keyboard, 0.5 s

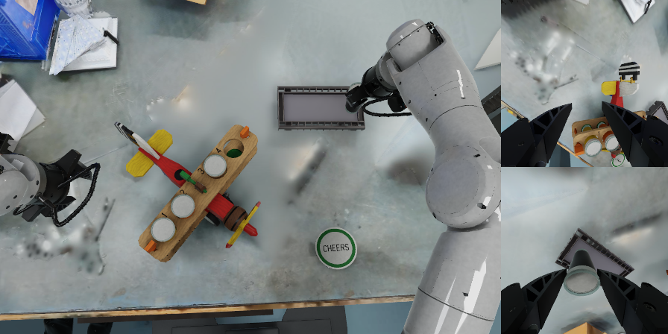R 263 868 506, -14 97 21, -82 0 -57, 52. L -346 789 243, 10 96 24, 59 -26 77, 59. Camera 1026, 0 94 34, 100 0 0

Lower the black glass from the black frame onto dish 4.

R> r10 x41
